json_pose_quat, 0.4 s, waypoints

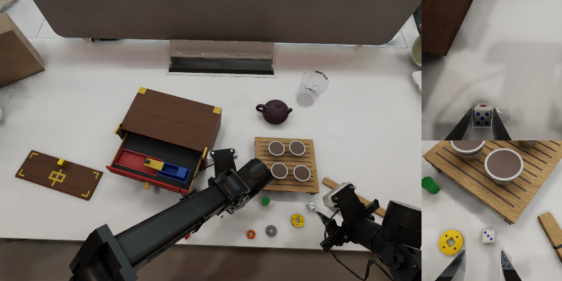R 304 -288 62, 54 40 -74, 60 -80 0, 34. L 367 -32 25, 37 8 -92, 20 -98 0, 17. Camera 154 -3 750, 44 2 -90, 5 -100 0
{"right": {"position": [0.304, -0.288, 0.062], "rotation": [0.112, -0.886, -0.294, -0.340], "gripper": 0.034}, "left": {"position": [0.367, -0.032, 0.025], "rotation": [0.022, -0.976, -0.098, -0.194], "gripper": 0.017}}

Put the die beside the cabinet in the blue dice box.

{"left": {"position": [0.366, -0.032, 0.046], "rotation": [0.017, -0.976, -0.100, -0.190], "gripper": 0.000}}
